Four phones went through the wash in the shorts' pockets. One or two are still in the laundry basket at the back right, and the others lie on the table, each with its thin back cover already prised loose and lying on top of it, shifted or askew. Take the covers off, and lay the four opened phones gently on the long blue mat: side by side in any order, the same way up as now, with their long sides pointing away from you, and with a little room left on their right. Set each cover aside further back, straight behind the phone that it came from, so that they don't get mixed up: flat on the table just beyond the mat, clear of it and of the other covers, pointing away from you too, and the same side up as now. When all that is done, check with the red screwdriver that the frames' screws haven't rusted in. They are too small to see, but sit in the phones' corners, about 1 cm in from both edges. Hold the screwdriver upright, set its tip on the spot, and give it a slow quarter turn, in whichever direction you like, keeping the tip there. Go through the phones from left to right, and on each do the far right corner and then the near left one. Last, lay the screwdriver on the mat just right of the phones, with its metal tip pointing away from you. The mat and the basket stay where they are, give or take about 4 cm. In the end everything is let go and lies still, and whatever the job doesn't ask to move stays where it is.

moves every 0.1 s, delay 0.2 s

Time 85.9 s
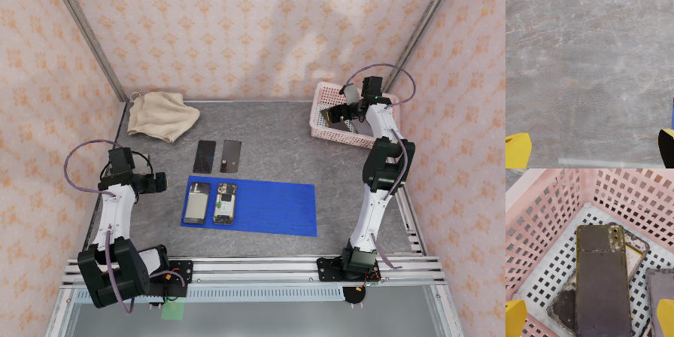C559 R593708441480577561594498533090 L415711359495586550600500510086

R503496505504497501500
R503496505504498501500
R503496505504498500500
R503496505504498500500
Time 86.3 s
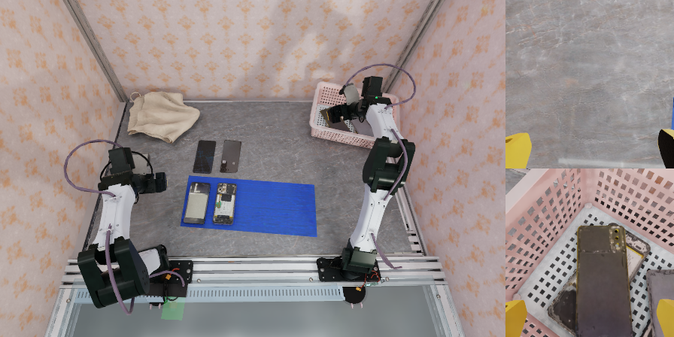C559 R593708441480577561594498533090 L415711359495586550600500510086

R503497504503498500500
R503497504503498501500
R503497504503498500500
R502497504503498500500
R502497504503498500500
R502497504503498500500
R503497504503498500500
R503497504503498500500
R502497504503498501500
R503491508505498501500
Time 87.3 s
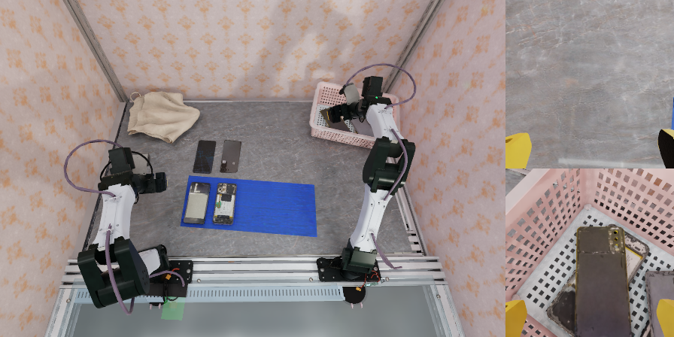C559 R593707441480576561594498534090 L415711359495586550600500510086

R503486512506499501500
R502490524505500501500
R502494536505501502500
R500510534502501502500
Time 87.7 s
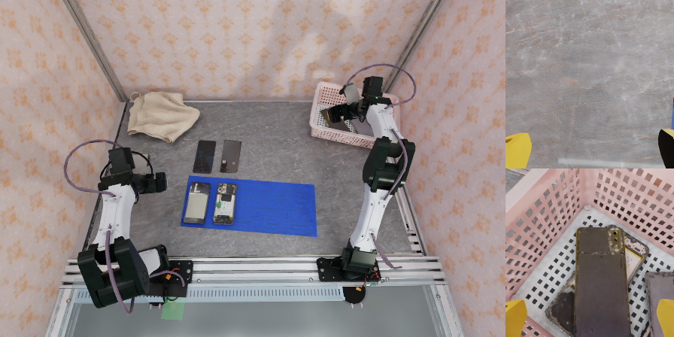C559 R594707444480575563594497534090 L415711359495586550600500510086

R497528523
R496537513496501501500
R496533511497501500500
R496521512
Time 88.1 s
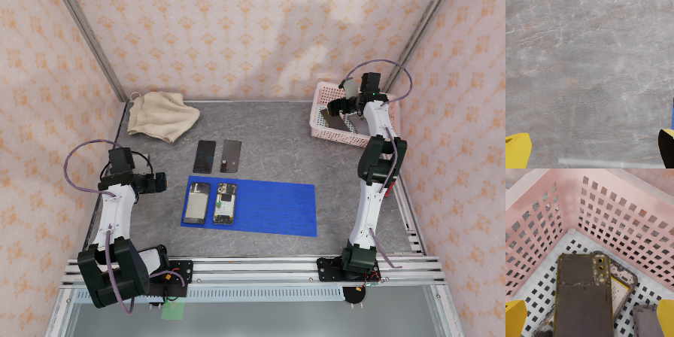C559 R595715453480574564594497533090 L415711359495586550600500510086

R496510514503501498500
R496503514505501498500
R496500514505501498500
R497500512504500499500
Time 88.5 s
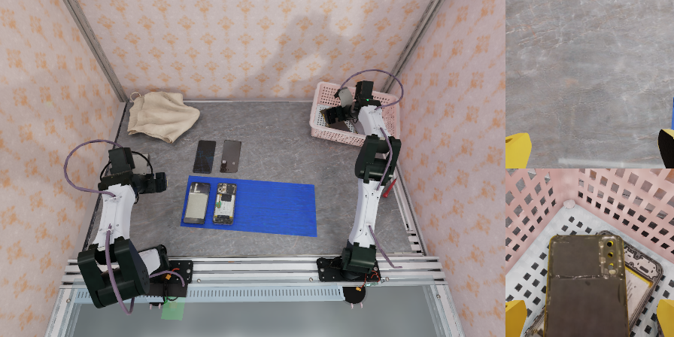C559 R595725454480577560594498533090 L415711359495586550600500510086

R497503511503500499500
R497503510503500499500
R497501510504500499500
R497498508504500499500
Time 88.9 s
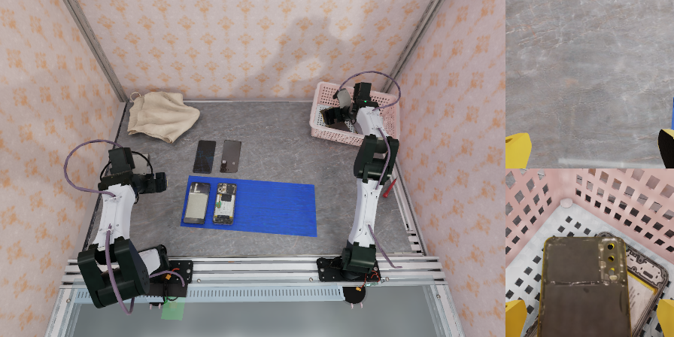C559 R595728455480578560594498533090 L415711359495586550600500510086

R497498506503500499500
R496500505
R496500504
R496500504
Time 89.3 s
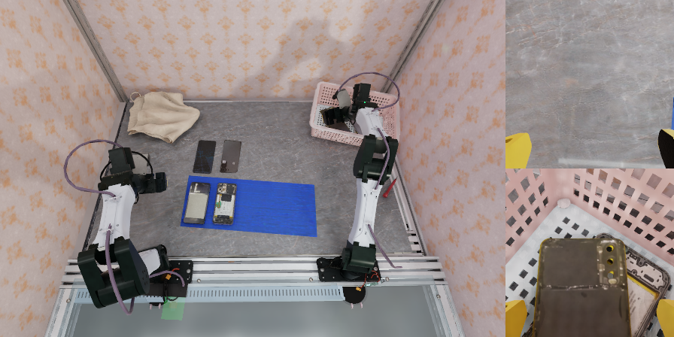C559 R595728456480577561594498533090 L415711359495586550600500510086

R496500504
R496500504
R496500504
R497500503
R498499503
R500499502
hold
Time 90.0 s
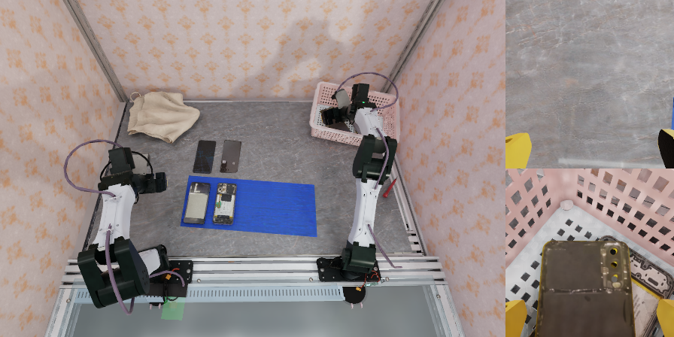C559 R594728456480576561594497534090 L415711359495586550600500510086

hold
R501503500
R501506500499501500500
R500508499
R500511498
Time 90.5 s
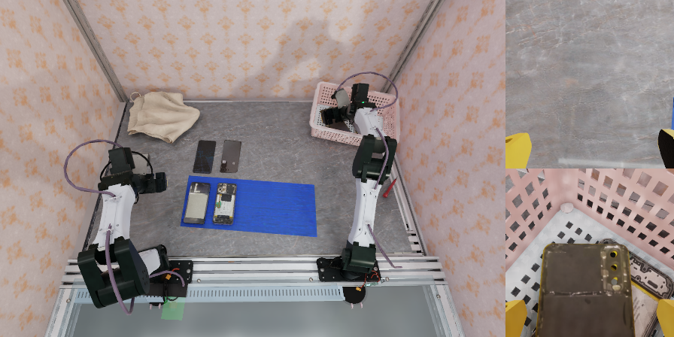C559 R594728457481576562594496534090 L415711359495586550600500510086

R500511498498501500500
R500510498
R499511497497501501500
R499512497497501501500
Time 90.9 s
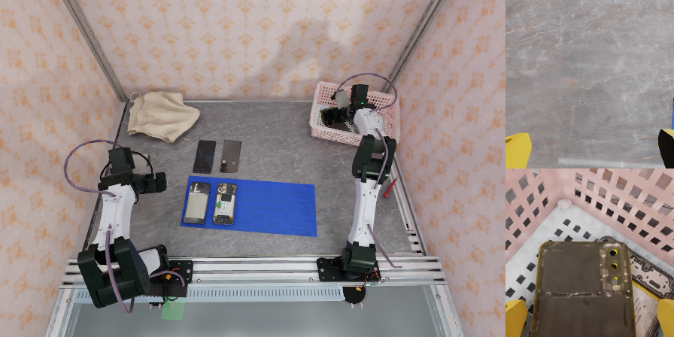C559 R594730457481576562594496533090 L415711359495586550600500510086

R499513496496500501500
R499512496497500501500
R499512496497500501500
R499515496496500501500
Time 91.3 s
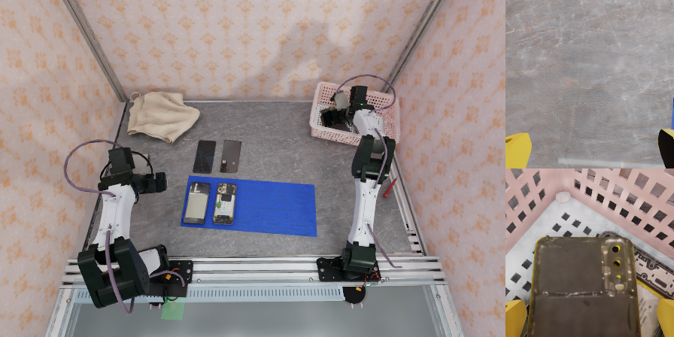C559 R594732456481577561594496533090 L415711359495586550600500510086

R499517495495500501500
R499520494495501501500
R500500500500500500500
R500500500
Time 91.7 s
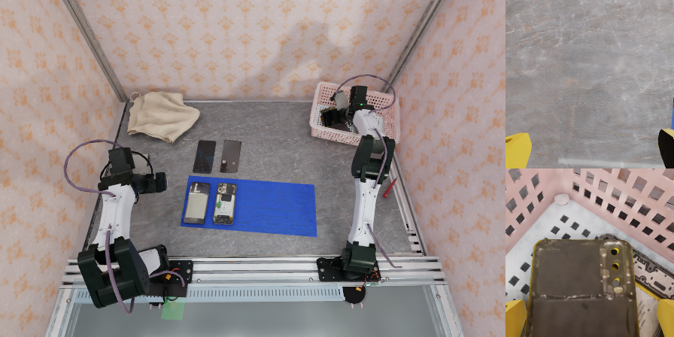C559 R594732457481576562594496533090 L415711359495586550600500510086

hold
hold
R500502499499500500465
R500503499499500500465
R500503498499500500481
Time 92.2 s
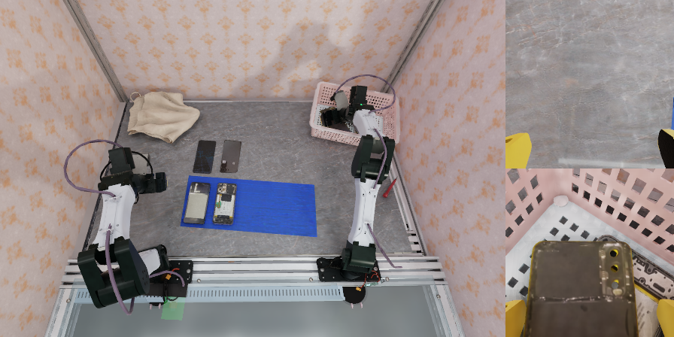C559 R594732458482576562594496533075 L415711359495586550600500510086

R500503498499500500483
R500502498499500500483
R500501499499500500483
hold
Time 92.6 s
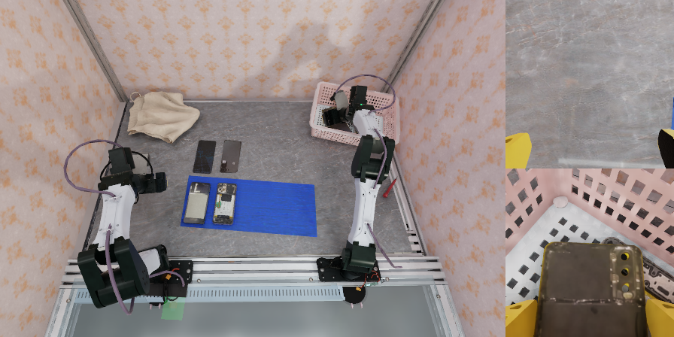C559 R594732458482576562594496533074 L415711359495586550600500510086

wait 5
R500501498
R500501498
R500501498
R499501498
R499501498
R500501498
R499501498
R500501498
R500501498
R500501498
R499501498
R500501498
R500501498
R500501498
hold
R500501498
R500501498
R499501498
R499501498
R500494500501500500490
R500487501
R500472503504500500490
R501458506507500499490
R501444507509500499490
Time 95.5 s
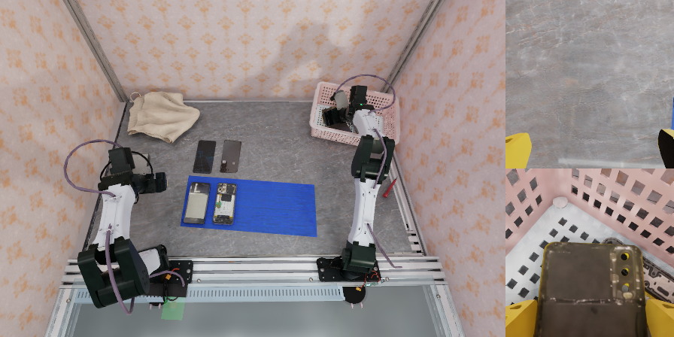C559 R594732457482577562594496533074 L415711359495586550600500510086

R501431507512501499490
R500420504512502499490
R500426502511502499490
R499418500510503500490
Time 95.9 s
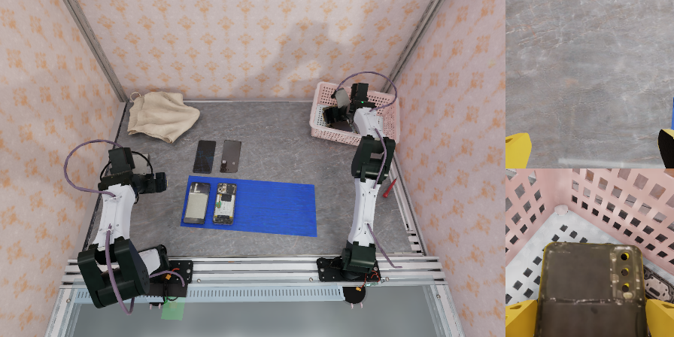C559 R594728458482576562594495533074 L415711359495586550600500510086

R499427501510503500490
R497423497509504501490
R495419491509505501490
R495426493509504501490
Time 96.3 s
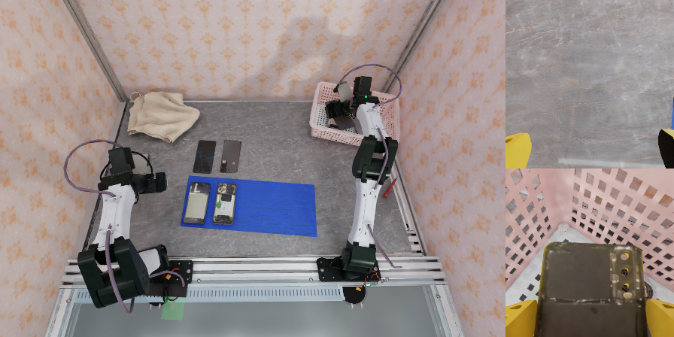C559 R594719458483575564595494531074 L415711359495586550600500510086

R493420491509505501490
R491420488509505501490
R486421482507506501490
R489430485507505501490
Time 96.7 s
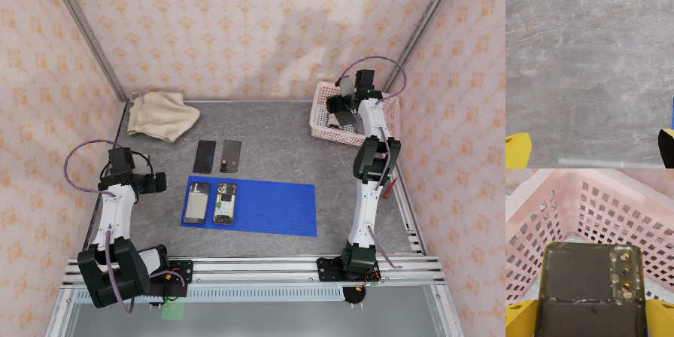C559 R592708455485575565596495528074 L415711359495586550600500510086

R486430482507506501490
R481440478505507501490
R474445473503508501490
R465452472503507501490
